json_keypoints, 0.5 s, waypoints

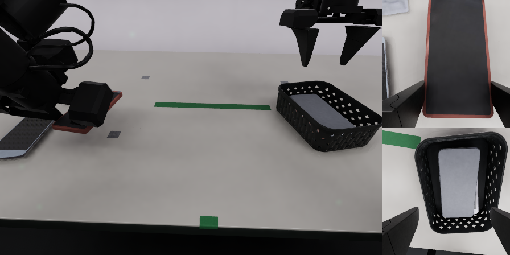R 354 -244 141, -15 -2 -99, 14 -99 0, 79. L 236 221 70, 52 -10 -85, -19 -98 0, 68. Camera -100 10 302, 81 1 -59, 2 -100 1
{"right": {"points": [371.7, -242.1, 259.4, 347.2, -195.4, 140.8, 360.7, -293.5, 140.7]}, "left": {"points": [173.9, 232.6, 171.7, 227.4, 177.3, 69.6, 244.4, 263.7, 69.7]}}

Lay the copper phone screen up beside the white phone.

{"right": {"points": [370.9, -253.5, 256.5, 343.4, -209.0, 137.6, 365.7, -306.2, 137.8]}, "left": {"points": [162.8, 269.0, 130.7, 225.3, 231.5, 27.9, 225.2, 308.2, 28.5]}}
